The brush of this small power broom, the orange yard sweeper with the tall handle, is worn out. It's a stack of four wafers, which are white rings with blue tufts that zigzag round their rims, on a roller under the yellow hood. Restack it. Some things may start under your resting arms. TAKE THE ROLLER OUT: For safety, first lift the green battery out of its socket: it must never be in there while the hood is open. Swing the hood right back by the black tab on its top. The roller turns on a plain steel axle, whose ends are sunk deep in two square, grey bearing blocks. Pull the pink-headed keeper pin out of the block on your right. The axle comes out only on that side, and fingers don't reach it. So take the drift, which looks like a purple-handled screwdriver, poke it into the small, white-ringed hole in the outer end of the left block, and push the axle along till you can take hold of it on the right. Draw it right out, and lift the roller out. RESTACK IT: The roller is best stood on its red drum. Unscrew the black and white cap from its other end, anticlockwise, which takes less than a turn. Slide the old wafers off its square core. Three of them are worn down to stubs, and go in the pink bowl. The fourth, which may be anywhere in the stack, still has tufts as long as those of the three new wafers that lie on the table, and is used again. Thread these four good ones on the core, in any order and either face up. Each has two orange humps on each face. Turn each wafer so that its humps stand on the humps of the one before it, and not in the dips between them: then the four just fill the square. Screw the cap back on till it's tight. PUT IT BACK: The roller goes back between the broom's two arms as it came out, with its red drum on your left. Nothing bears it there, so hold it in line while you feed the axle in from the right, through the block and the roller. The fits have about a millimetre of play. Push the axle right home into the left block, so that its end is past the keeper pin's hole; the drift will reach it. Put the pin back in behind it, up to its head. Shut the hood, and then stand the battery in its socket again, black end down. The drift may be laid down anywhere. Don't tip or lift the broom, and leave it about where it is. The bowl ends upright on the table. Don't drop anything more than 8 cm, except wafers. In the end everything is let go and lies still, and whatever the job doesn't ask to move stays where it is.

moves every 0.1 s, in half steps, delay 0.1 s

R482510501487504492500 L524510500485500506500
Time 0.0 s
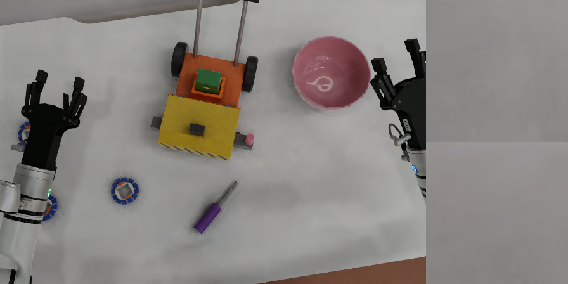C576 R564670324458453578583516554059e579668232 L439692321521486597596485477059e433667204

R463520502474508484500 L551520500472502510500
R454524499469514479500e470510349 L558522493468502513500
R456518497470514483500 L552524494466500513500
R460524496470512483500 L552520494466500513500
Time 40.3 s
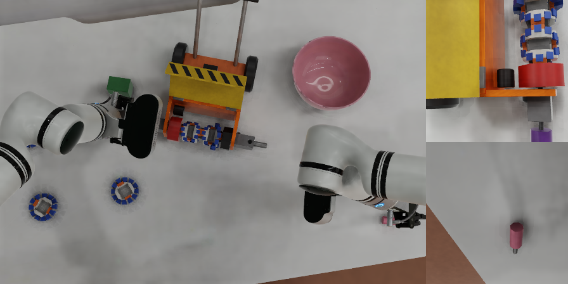C576 R591730278566575493510500600024e580643269 L461738318516593532481535408020e426632251

R472502538501502516500 L454500507
R472500538503502517500 L454500507
R460502548502502523500 L450502508
R452502561506504525500 L440502511
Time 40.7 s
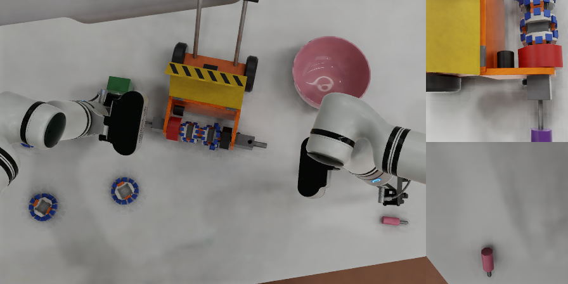C576 R584731287554584494511500599024e582639272 L455738320517593532481535408020e425633250

R470500536504504515500 L459502506
R467500531504502515500 L467500501
R451502541502502523500 L465498503
R445502550504502525500 L459498502500496502490
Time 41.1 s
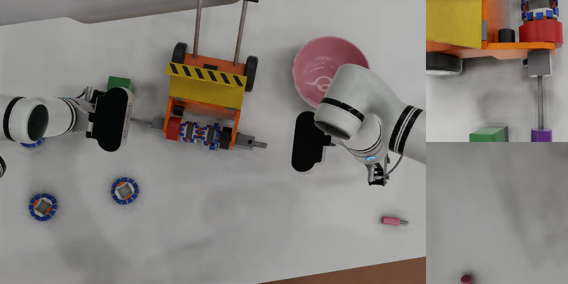C576 R576731295542591495512499599024e582636273 L449738321516593532481535408020e423633250

R441502537504504525500 L464488494498488502490
R431502525504504527500 L470478485496486501490
R431500523504502525500 L472474483495490503490
R432500517504502525500 L478474474493484503490
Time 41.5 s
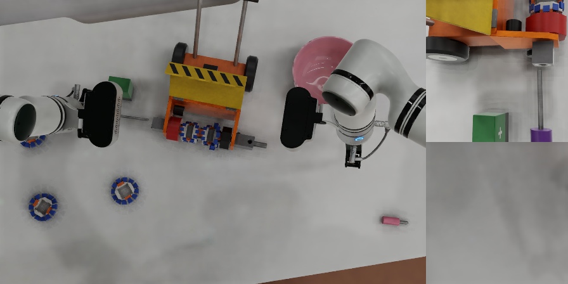C576 R563731302525597497515499599024e582635274 L446734320515594532489534406020e419630249

R427502513504504525500 L488468464494478501490
R425502510504504525500 L492464462496478501490
R453502505501502516500 L485478479497490504490
R453502503501500516500e499516492 L498488475497490504490
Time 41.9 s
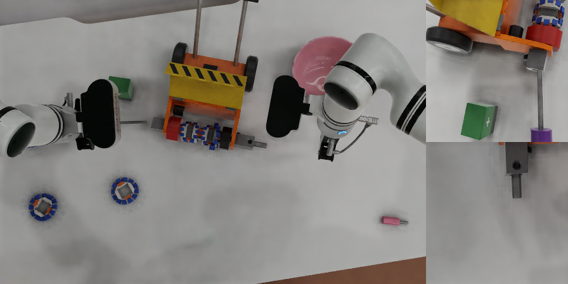C576 R550732305509600499517499599024e582636273 L446728313512595530504530405020e414623248

R435504504503502521500e500522488 L515490460496478501490
R422504504504502525500 L524490451494482501490e491492494
R451502502503500517500 L508492473498490502490e493500495
R484500499 L513498470498488502490
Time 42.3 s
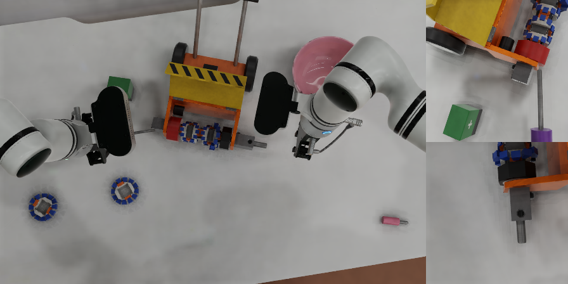C576 R538732306495600502518499598024e582639271 L452726305510596528517526405020e412621247

R494500499 L523502455494480501490
L537500447494480501490
L519500469498488502490
L523502471498490502490
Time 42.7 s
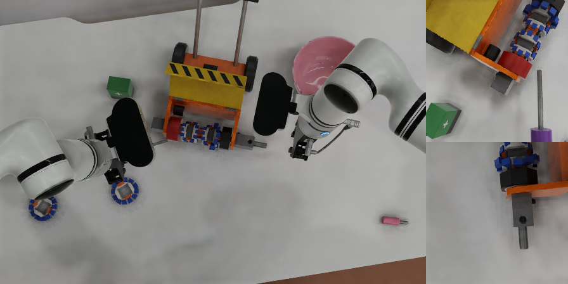C576 R537732306494600502518500598024e583639271 L458725297508596526531522408020e413621248

L531502460496480501490
L548502451494480499490
L529500472498488502490
L528500476498488502490
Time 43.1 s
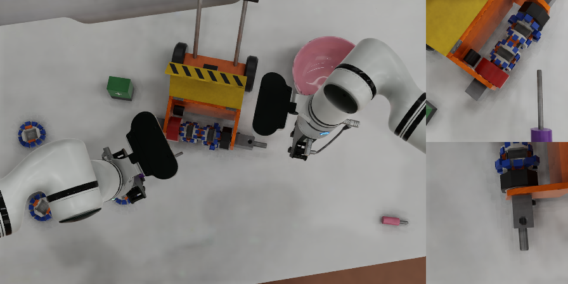C576 R537732306493600502518500598024e583639271 L466726288506597523544518412020e417624250

L540500468496480499490
L555502460494480499490
L532502477498488500490
L534500479498488500490
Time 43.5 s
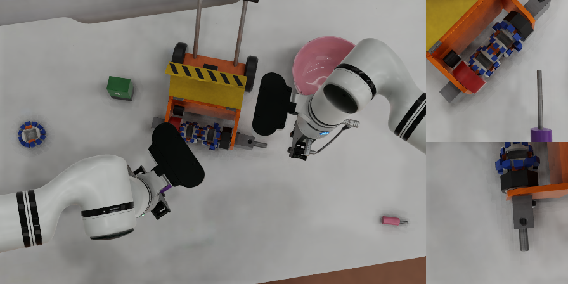C576 R537732306493600502518500598024e583639271 L476726281504598520555514418020e424628252

L541500474496480501490
L560500467494480499490
L535502481498486500490
L535504483498486500490
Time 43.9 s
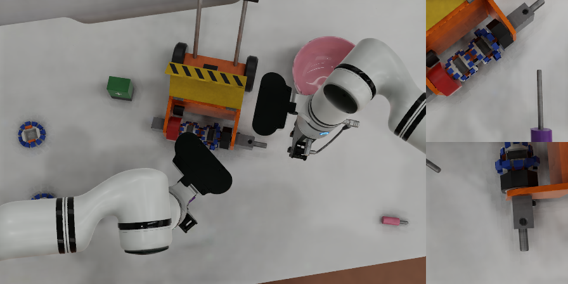C576 R537732306493600502518499598024e583639271 L486725275504598517566510426020e432631254

L544504481496478501490
L561504473494478499490
L535504485498488500490
L533510485498486500490
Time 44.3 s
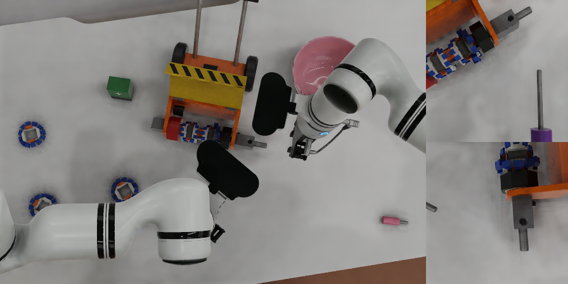C576 R537732306493600502518499598024e583639271 L496726270503599514576507435020e442635255

L543516483496474499490
L550514478494478499490
L539532486494476499490
L532548491494470499490
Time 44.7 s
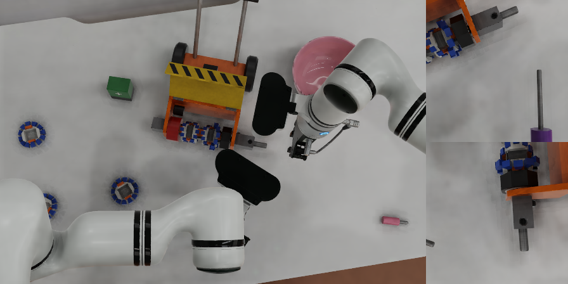C576 R537732306493600502518499598024e583639271 L506729265503599510585503448020e450638254

L521542493496476499490e533508493
L511538498498486500490e522498500
L501536506500490502490
L497534506500490502490
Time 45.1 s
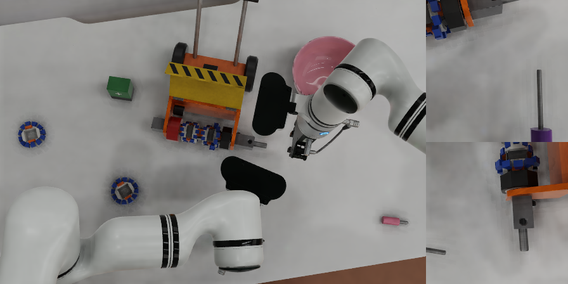C576 R537732306493600502518499598024e583639271 L511737263503600508592500461020e457641252

L497528504500494502490
L493524505500494502490
L493518507e507488507
L491516507e506484511
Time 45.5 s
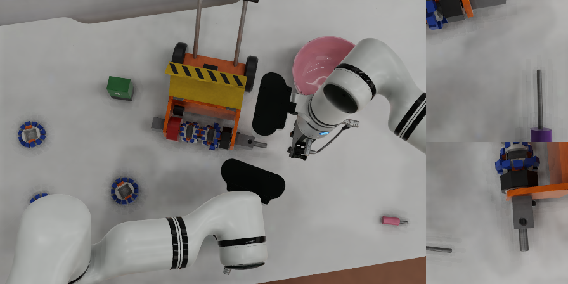C576 R537732306493600502518499598024e583639271 L512742263504600506593499465020e459643251

L490512513
L488514510
L491516507
L491514507
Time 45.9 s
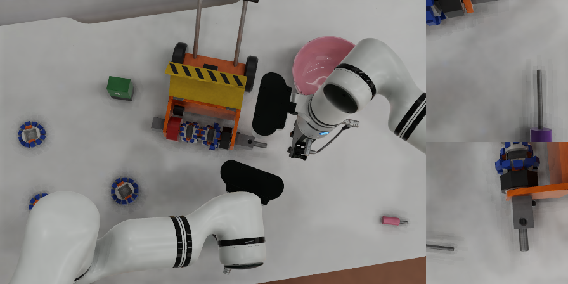C576 R537732306493600502518499598024e583639271 L512744263504600506594499465020e460641252

L491508507502498502516
L491506507502498502516e501492504
L489504506500500502513e501492506
L488502512
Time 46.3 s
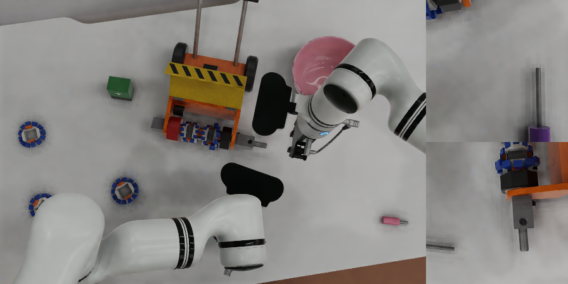C576 R537732306493600502518499598024e583639271 L512746262504600506594499465033e461641251

L488502514
L491500509
L493500505
L495502503
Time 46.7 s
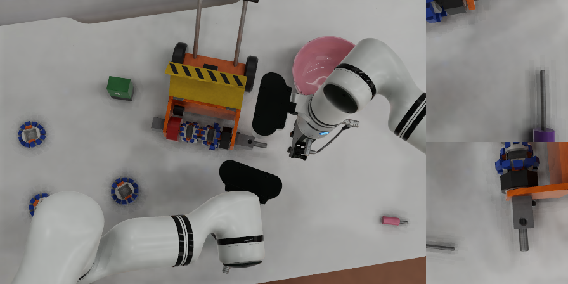C576 R537732306493600502518499598024e583639271 L511746264503600506594499465034e461641252

L498502502
hold
hold
hold
R472504500 L498484502502502500525
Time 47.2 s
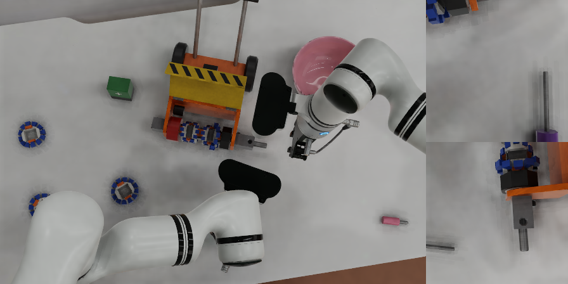C576 R537732306493600502518499598024e582639271 L511746264503600506594500465034e461640252

R441508499 L495466503504504503525
R425510498 L492458509506506503515
R456506499 L497474508
R478508500 L489478520509514506500
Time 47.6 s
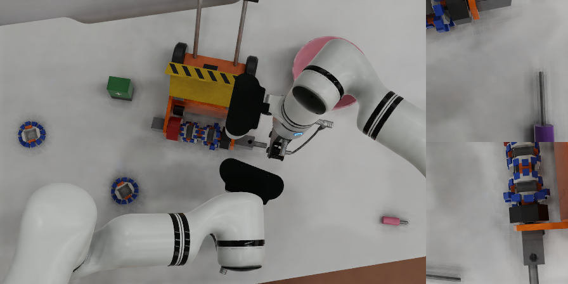C576 R526733306493600502518500598024e574640273 L510740264502600508593502463058e460638254

R488512502 L479472531517524511500
R488520500 L473472540520530513500
R494526499 L473478542520530513500e502470514
R500518498500502498477 L473482542520530513500
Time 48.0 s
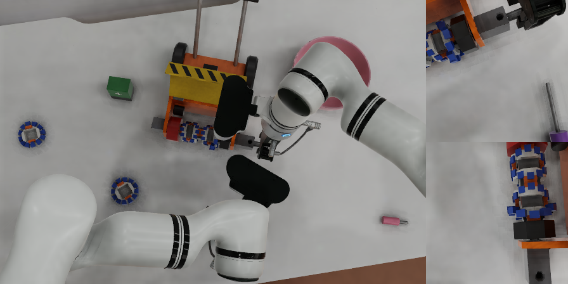C576 R523736306493600502518500598024e569641273 L506736270497598519584513448058e460634256

R500506500500502498477 L473484542520532511500
R502502500500500500488 L473490540520532511500
R502502500500500500492 L473492540520530513500
R502502500500500500492 L475494541520530513500e483516495
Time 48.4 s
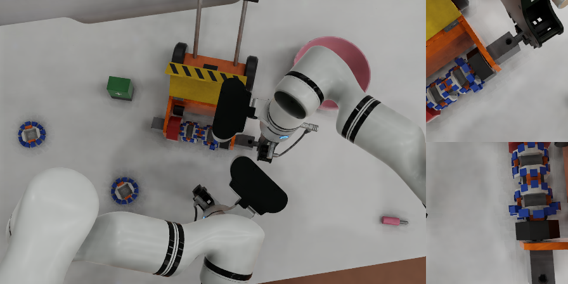C576 R523738306493600502518499598009e568642272 L500734278494594534569529434058e459630258

R500500500500500500492 L475496541520532513500e473526492
R508500499 L472502534518528511500
R517500497 L474500534518530511500
R533500495 L474498538518530513500
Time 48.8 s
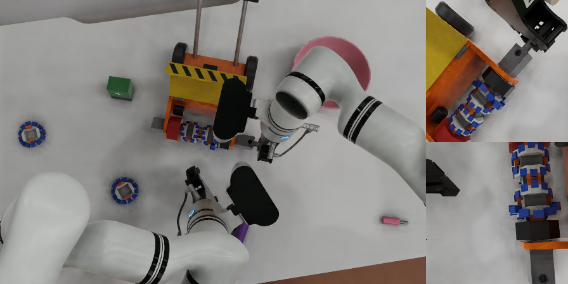C576 R523738306493600502518499598009e570642272 L495733286495587549549545425058e455633257

R544500493 L474498536518530513500e456532485
R550500492 L474498534520530511500e434554469
R552500490 L469502531518526511500
R535500494 L469502531518526511500
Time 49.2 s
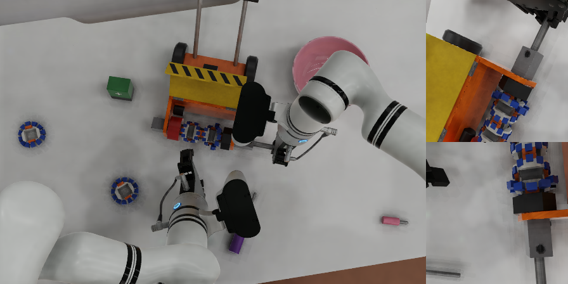C576 R531738304492600502518499598010e577642271 L490732294500579562525560424058e446639253

R516500499 L470500534518526511500e430544454
R506500499 L471502530517524511500
R506500499 L474502526513520508500
R506500499 L476502522511516508500e458516469
